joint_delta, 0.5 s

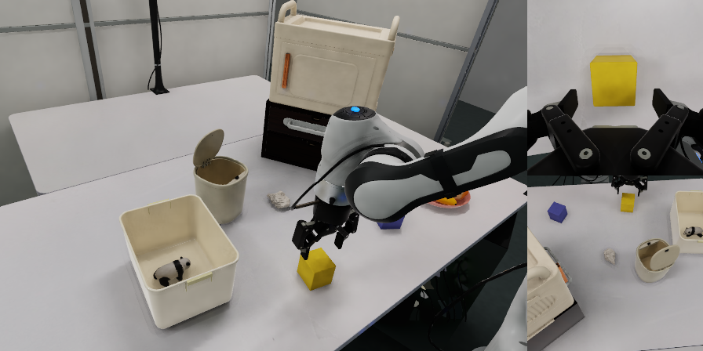R joints 25 -19 -1 -149 -2 131 34, 374 169 87, 0 -1 -100, -14 -99 1, 88. Camera -14 634 674, 67 -49 -56, -54 -84 9

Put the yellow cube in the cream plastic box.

R500515498493502523498500
